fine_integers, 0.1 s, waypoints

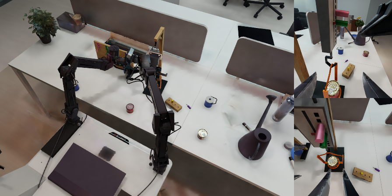R 381 -59 301, 78 10 -62, 13 -99 1, 20. L 413 51 249, 27 -96 -7, -96 -28 6, 74. Camera -399 -448 1189, 53 30 -80, 49 -87 0
38111,-5893,30081,-27782,-1799,-13449,1992,41278,5073,24892,14898,-10597,13276,7399

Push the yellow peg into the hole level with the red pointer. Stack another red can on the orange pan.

37296,-9489,25093,-29253,-1348,-10399,1995,36579,5301,20817,17093,-9473,13974,7378
